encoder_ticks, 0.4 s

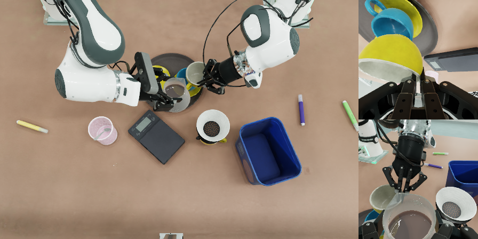R joints 32 29 0 -96 65 121 -113, 515 13 257, -24 79 -57, 96 29 -1, 74. L joints -22 14 -14 -128 -73 149 -82, 447 100 163, 1 -66 -75, 94 25 -21, 7. Camera 880 28 1038, -32 -1 -95, -1 100 0
2418,2377,2047,959,2791,3424,758,74,1797,2209,1887,587,1213,3745,1109,7

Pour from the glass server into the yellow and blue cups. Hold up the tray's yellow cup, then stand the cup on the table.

2417,2376,2048,955,2798,3426,748,34,1795,2214,1889,595,1215,3745,1104,0
